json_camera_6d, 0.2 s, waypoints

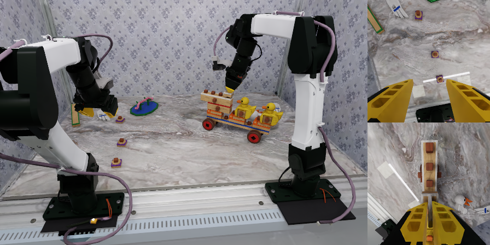R 180 -128 865, -21 79 58, 50 -42 76, 5. L -270 -29 738, 4 62 78, 99 6 -11, 60. Camera 510, 0 -87 -50
{"right": {"position": [0.180, -0.128, 0.865], "rotation": [-0.837, -0.452, 0.308, 0.504, -0.417, 0.757], "gripper": 0.005}, "left": {"position": [-0.270, -0.029, 0.738], "rotation": [0.115, -0.782, 0.613, 0.992, 0.062, -0.106], "gripper": 0.060}}

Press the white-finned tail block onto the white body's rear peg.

{"right": {"position": [0.183, -0.117, 0.867], "rotation": [-0.841, -0.432, 0.326, 0.504, -0.406, 0.762], "gripper": 0.000}, "left": {"position": [-0.270, -0.029, 0.738], "rotation": [0.115, -0.781, 0.613, 0.992, 0.062, -0.107], "gripper": 0.060}}
